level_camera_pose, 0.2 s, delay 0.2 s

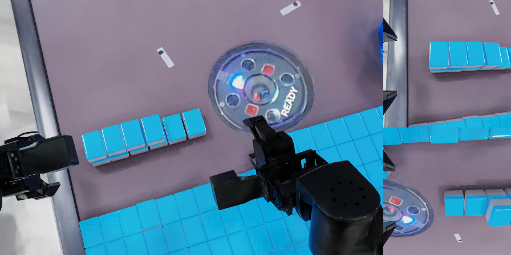R 117 851 275, -25 75 62, -19 -66 72, 65. L -255 815 213, 22 93 30, 25 24 -94, 66. Camera 925, 0 94 33, 100 0 0
R529713319475575562481434572065 L436704303522593530525524406066

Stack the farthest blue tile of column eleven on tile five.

R539715315479568570480427565066 L436704303523593530524524406066
